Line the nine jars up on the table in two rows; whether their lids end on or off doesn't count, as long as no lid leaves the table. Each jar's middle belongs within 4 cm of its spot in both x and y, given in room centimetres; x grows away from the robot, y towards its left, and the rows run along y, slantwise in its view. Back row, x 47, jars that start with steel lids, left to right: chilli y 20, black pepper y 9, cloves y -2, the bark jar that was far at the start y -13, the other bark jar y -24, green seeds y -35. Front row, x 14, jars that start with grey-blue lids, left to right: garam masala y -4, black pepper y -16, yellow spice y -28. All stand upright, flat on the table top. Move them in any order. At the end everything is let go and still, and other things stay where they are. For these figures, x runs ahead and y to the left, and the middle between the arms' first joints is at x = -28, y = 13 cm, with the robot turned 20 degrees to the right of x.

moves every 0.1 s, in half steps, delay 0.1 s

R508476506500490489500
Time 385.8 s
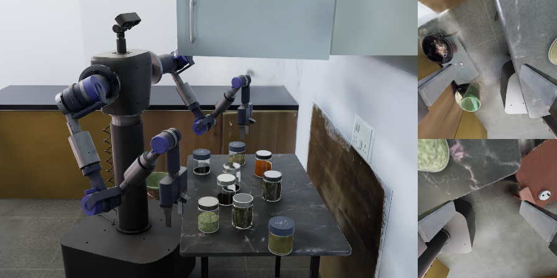C520 R469702581499600500464499407090e412686593 L550700802501600499463499407090e499687828

R519450506500480478500 L494506504
R522446505502470470500 L494506504
R522450505502464464500 L497504503
R519452506503464462500e462502477
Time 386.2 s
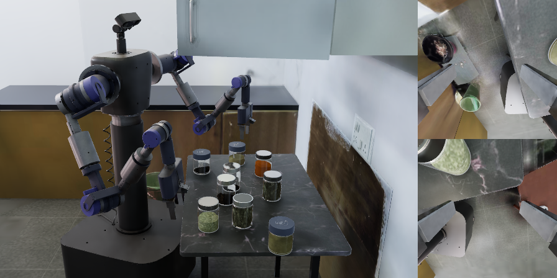C520 R472694583515599503483506402090e411686592 L550700802501600499463499407090e499687828

R517456505503466462500e456502475
R517460505502466464500
R518460508502464464500
R527474513502464464500
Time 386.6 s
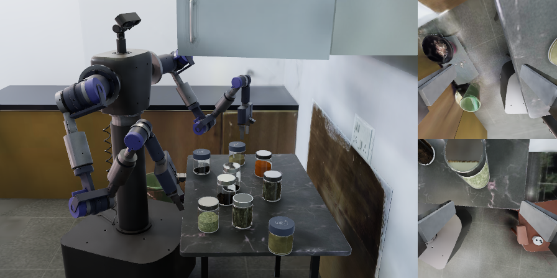C520 R476685585539591513513509401090e402687590 L550700802501600499463499407090e499687828

R535490519504466465500
R542500524504468465500e447514517
R546504526504466465500e451512519
R542518524502476475500
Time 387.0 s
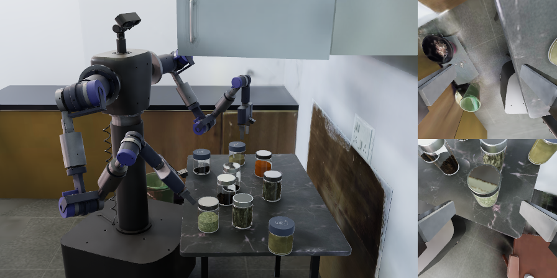C520 R484684590556578529542504409090e393690593 L550700802501600499463499407090e499687828

R542528524500486485500
R523516512499494493500
R507500499
R502496494
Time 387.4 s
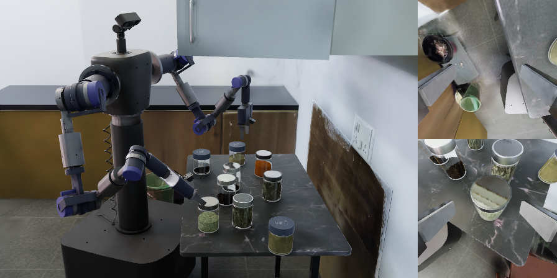C520 R490688595559572536551501414090e389692597 L550700802501600499463499407090e499687828

R502496494
R502494494
R502496496
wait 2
R503524499
R505550498
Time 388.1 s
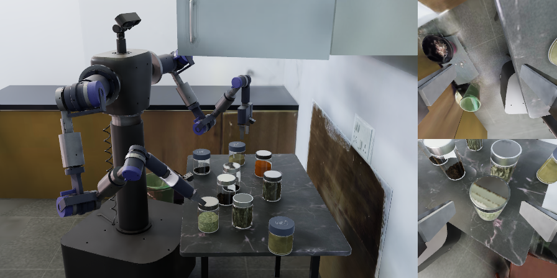C520 R491688594560572535550500414090e389692598 L550700802501600499463499407090e499687828

R517560505
R527562513
R532544518
R535526521
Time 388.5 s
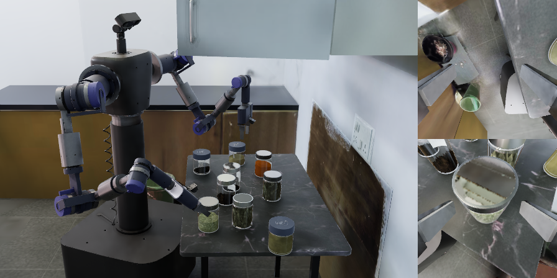C520 R495700595560572535550500413090e386693603 L550700802501600499463499407090e499687828

R530514517
R521506513
R510502506501500498495
R504502502501500498495e493498491
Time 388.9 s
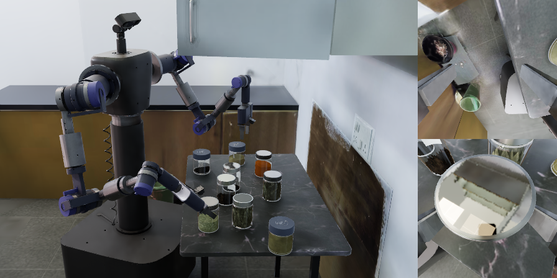C520 R500703598560572535550500413088e388694605 L550700802501600499463499407090e499687828

R500502500500500500492e494498489
R499500502502498501492
R500500500500500500492
R500500500500500500495
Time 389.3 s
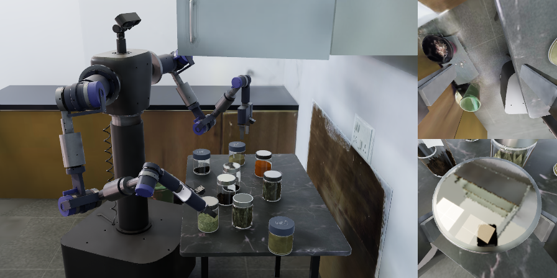C520 R501704600561571536551500414082e387694605 L550700802501600499463499407090e499687828

R500500500502500501495
R500498500500500500506
hold
hold
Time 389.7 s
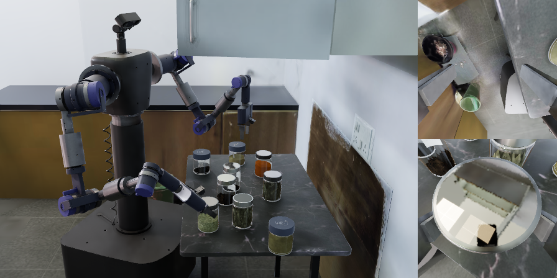C520 R501704599561571536551500414082e388694605 L550700802501600499463499407090e499687828

R500478500
R500456500
R501420498
R500392500500502500500
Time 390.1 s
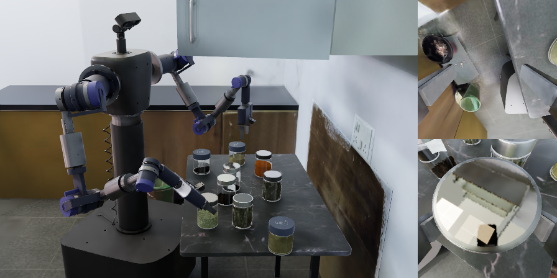C520 R500697600560571536551502414082e392693602 L550700802501600499463499407090e499687828

R507378499498506499500
R516372498497508497500
R530394500499506497500
R546418504498506499500
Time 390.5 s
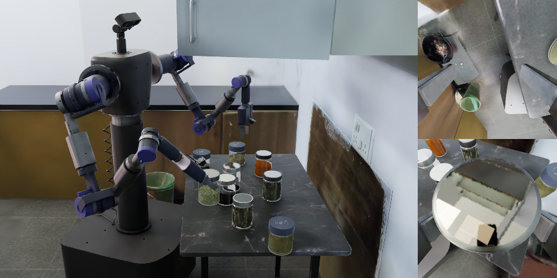C520 R503672600562571533546501411082e408687595 L550700802501600499463499407090e499687828

R565448506498508499500
R576474506498508499500e552474494
R599488511500508500500e554474505
R618496513500510500500
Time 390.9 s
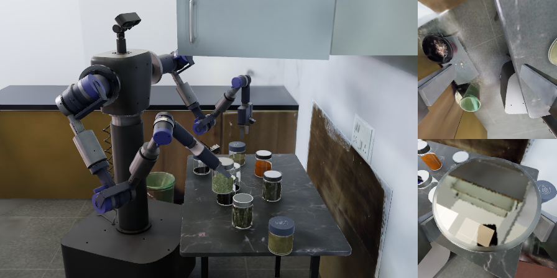C520 R517663600563572529540501409082e424680593 L550700802501600499463499407090e499687828

R625498513501514498500
R626496514499514497500
R628496515498512499500
R626498516500512500500
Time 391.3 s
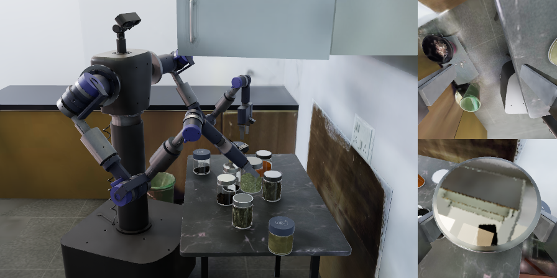C520 R544663602567572521530500405082e438674598 L550700802501600499463499407090e499687828

R626496514500514500500
R626496516500514500500
R619496515500510500500
R614496513498510499500
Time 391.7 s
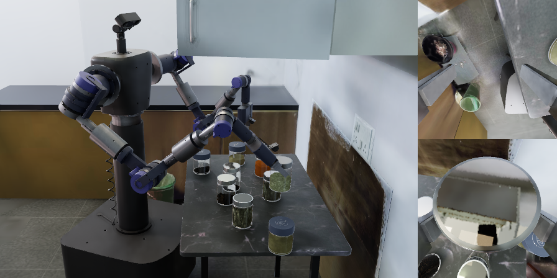C520 R572664604568572514520500402082e452664605 L550700802501600499463499407090e499687828

R593512511499508497500
R576530510501506498500
R561568510500508500500
R553596507499508502500
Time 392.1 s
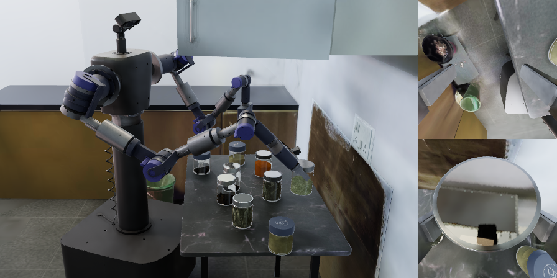C520 R591670606569571510514500401082e460655610 L550700802501600499463499407090e499687828

R541612506500506500500
R529616503500506500500
R520594504
R511574505
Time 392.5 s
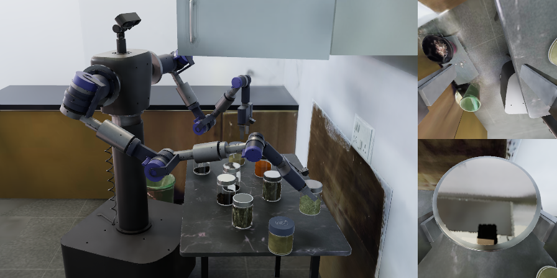C520 R599693607570572506508500400082e460656613 L550700802501600499463499407090e499687828

R506550500
R502536501
R502522501
R500516500
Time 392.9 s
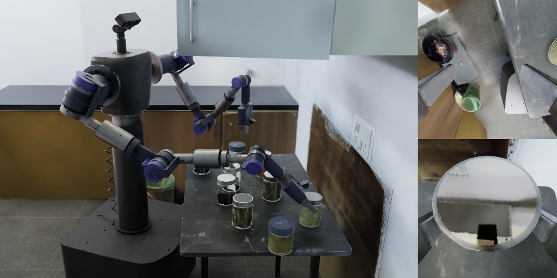C520 R600703607569572506508500400082e459657613 L550700802501600499463499407090e499687828

R500508500
hold
hold
hold
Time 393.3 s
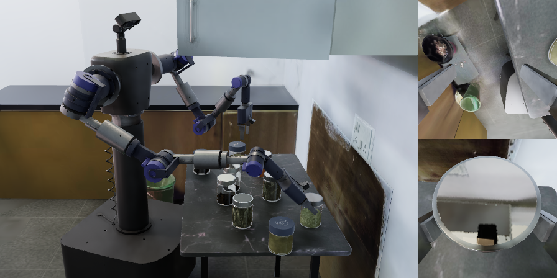C520 R601704607570571505508500400082e459658613 L550700802501600499463499407090e499687828

R500500500500500500514
R500498500500500500509
hold
hold
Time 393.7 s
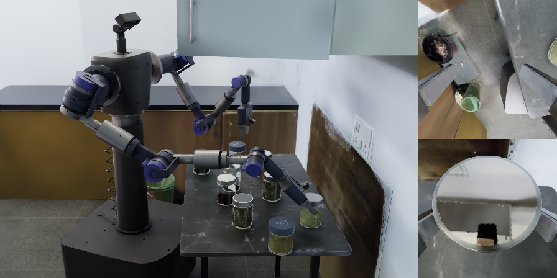C520 R601704607570571505508500400090e458658613 L550700802501600499463499407090e499687828

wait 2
R477484497
R454466496
R435436494
R422416494
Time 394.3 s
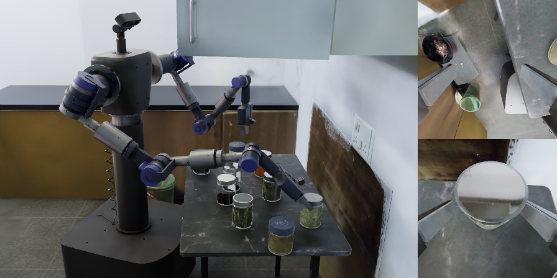C520 R594698608570571506509500400090e455663613 L550700802501600499463499407090e499687828

R412426492
R404436490
R395450493
R390462493
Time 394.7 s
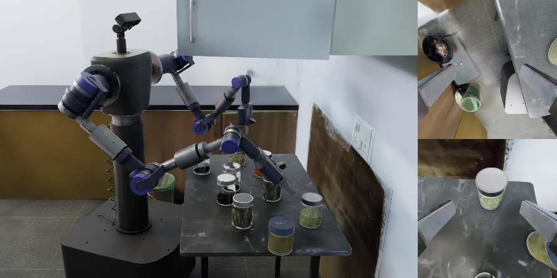C520 R575682607570571506509500400090e445671611 L550700802501600499463499407090e499687828

R388482492
R386498491
R382502492
R379504493
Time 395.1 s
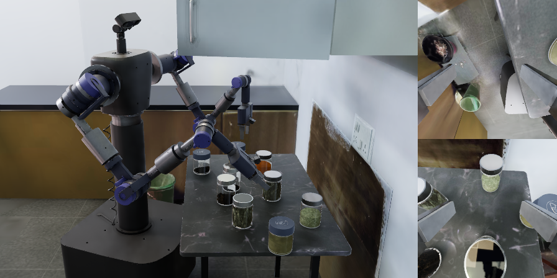C520 R550677606570571507509500400090e432681608 L550700802501600499463499407090e499687828

R393520492
R405536493
R426542495
R443544496
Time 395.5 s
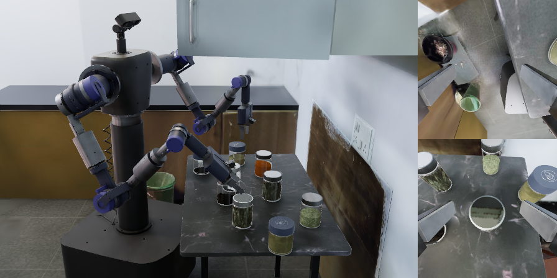C520 R529682605570571507509500400090e415689606 L550700802501600499463499407090e499687828

R470526498
R492508499
hold
hold
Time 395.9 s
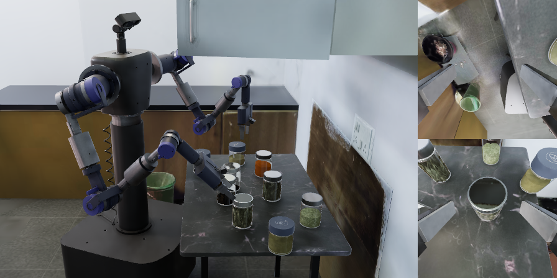C520 R523687604569572507509501400090e406692607 L550700802501600499463499407090e499687828

R504528500
R508556501
R518572503
R532578502500498500500
R539558505
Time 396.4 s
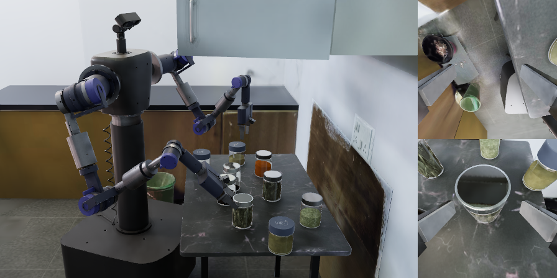C520 R526698603570571506509500400090e402693608 L550700802501600499463499407090e499687828

R543536505
R536516502
R527508503
R514504502498500499495
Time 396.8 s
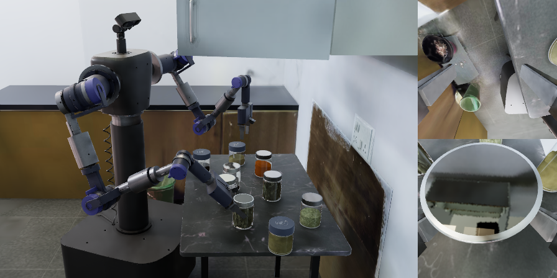C520 R534706604570572507509500400090e404693610 L550700802501600499463499407090e499687828

R502500501500500500495
R500500500500500500492
R500500500500500500492
R500500500500500500492
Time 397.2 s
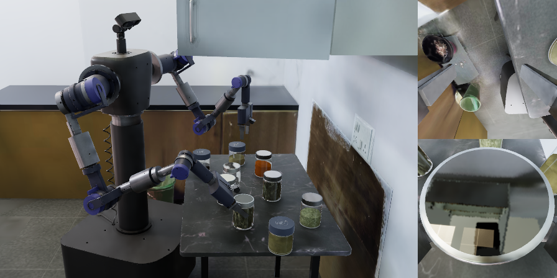C520 R535706604570571506509500400082e405693610 L550700802501600499463499407090e499687828

R500500500500500500495
R504478502500500500495
R509456504500500500506
R530424512
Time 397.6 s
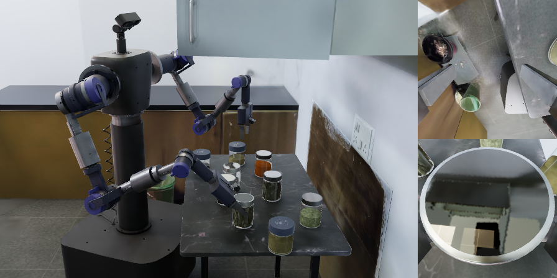C520 R535703605569572507510500400082e408692610 L550700802501600499463499407090e499687828

R545400521500504500500
R555388525
R557382528501504498500
R560392534501506498500
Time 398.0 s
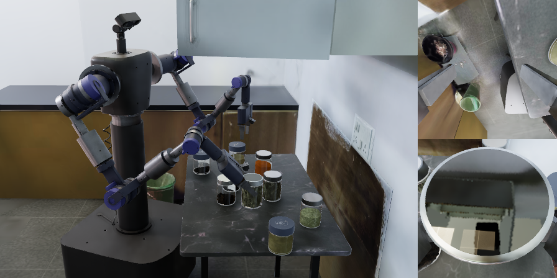C520 R545682609570572505507500400082e426685611 L550700802501600499463499407090e499687828

R563402541498504499500
R558434548498504499500
R552464552
R567486563500504500500
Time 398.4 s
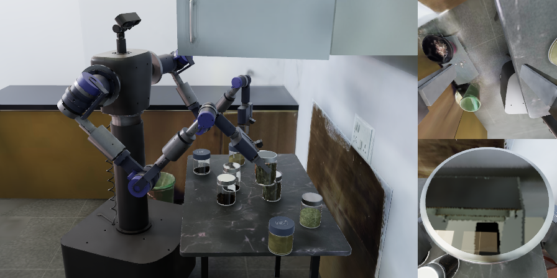C520 R558665618570571502504499400082e444673617 L550700802501600499463499407090e499687828

R586494575500508500500
R601496568500506500500
R613498556500506500500
R609498535500506500500
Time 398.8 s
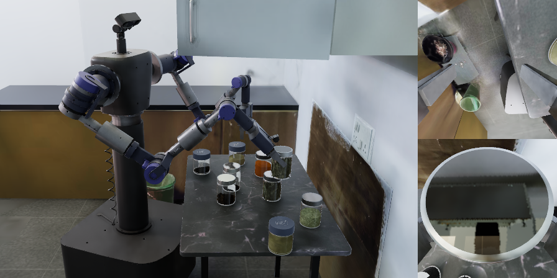C520 R577666631569572498499499400082e454664626 L550700802501600499463499407090e499687828

R602496516500504500500
R577508508501504498500
R553522503
R537562500500504500500
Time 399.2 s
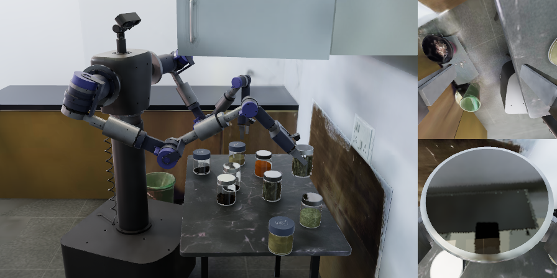C520 R596667635570571496495499400082e464652630 L550700802501600499463499407090e499687828

R526598500e489512515
R515610500500504500500
R502624501
R499602502
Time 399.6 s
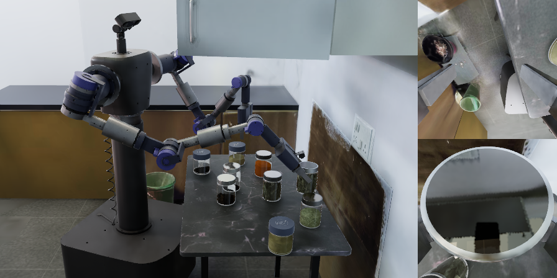C520 R601687634570571494492499400082e462654632 L550700802501600499463499407090e499687828

R497580501
R498552499
R498538499
R500524500
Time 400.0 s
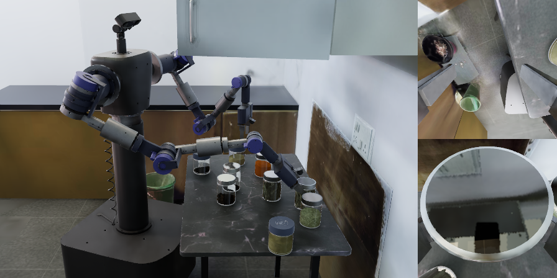C520 R601703635569572494492499400082e459658632 L550700802501600499463499407090e499687828

R500516500
R500508500
hold
hold
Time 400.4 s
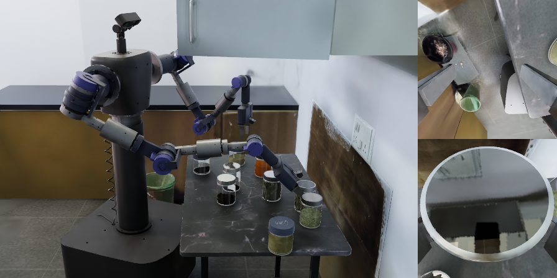C520 R601706635570572494492499400082e459658632 L550700802501600499463499407090e499687828

hold
R500500500500502500514
R500500500500502500508
hold
hold
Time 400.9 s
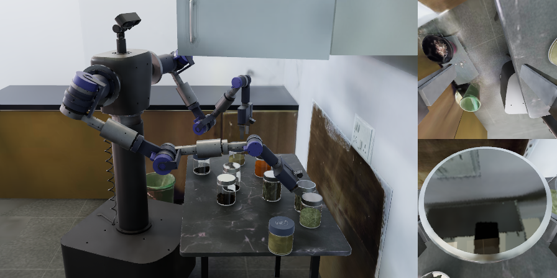C520 R601706635570572493491499400090e459658632 L550700802501600499463499407090e499687828

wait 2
R487476501
R473454502
R457432504
R448410506
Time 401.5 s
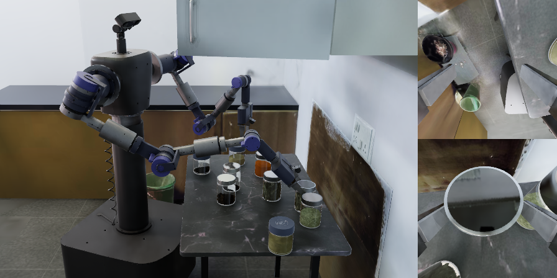C520 R597698635570571493491499400090e457660632 L550700802501600499463499407090e499687827

R460420503 L494484478498502499500
R477434499501500503500 L488468456
R472452484 L481448427496508494500
R465462470501502503500 L477434406493512491500
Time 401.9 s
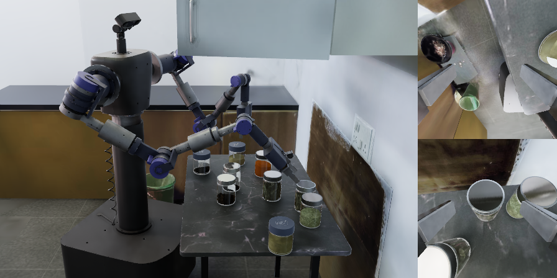C520 R589683635569572493491499400090e455663633 L548696796501600498461499408090e500685821

R441480445501504507500 L474430396492514488500
R420494427501506509500 L473428393490518487500
R411500417502508512500 L473442389488520486500e509476432
R407504416503506514500 L473454384487520484500e500480444
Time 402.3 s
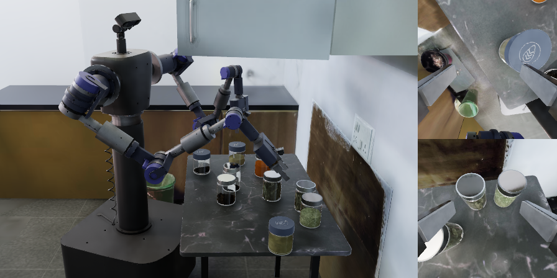C520 R575678624565576492488500401090e452667628 L542682774509599492451497413090e503681804

R406504413503506514500 L469474383487522484500
R406502415501508513500 L469492378487522484500
R407502416501508513500 L467500378487522484500
R406502415503508514500 L465500377487524484500
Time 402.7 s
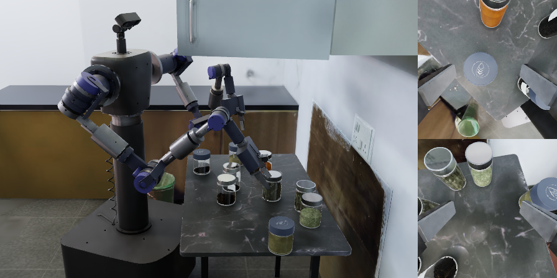C520 R555678606556582491483500401090e447671619 L536676748519596479437496422090e500679795

R406500413503508514500 L465500377487522484500e488498486
R408500414503508514500 L465500377489520485500e495496487
R408502414502506512500 L467500376491520485500
R406502415502506510500 L467500376490518487500
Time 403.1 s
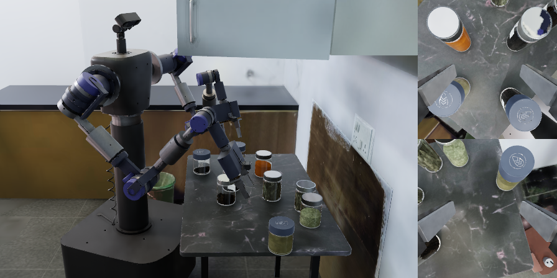C520 R535678588547588490478500402090e442674608 L528676720526591467425498434090e497678790

R407502416501506509500 L467518382491514490500
R410500419501504507500 L469532387493512491500e505490489
R429500436 L476536416496508494500e515490500
R448502452 L486540446
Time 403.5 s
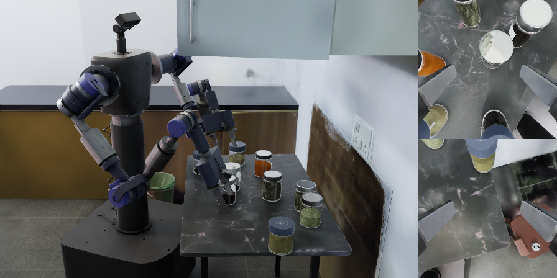C520 R516678570541590489475500403090e434676597 L521681695529587459418500442090e495677786

R473502476 L494522474
R493502495 L498504495e507498503
Le509498504
hold
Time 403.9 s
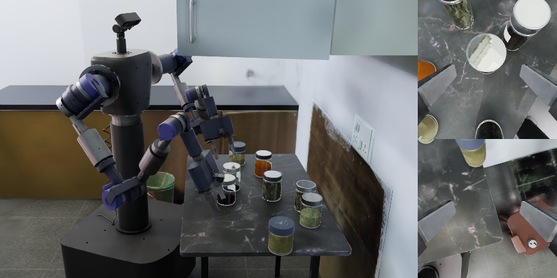C520 R510679566541591490475500403090e431677594 L520685690529586459418500443090e495676786

hold
hold
L503530499
L505560498
L510576491
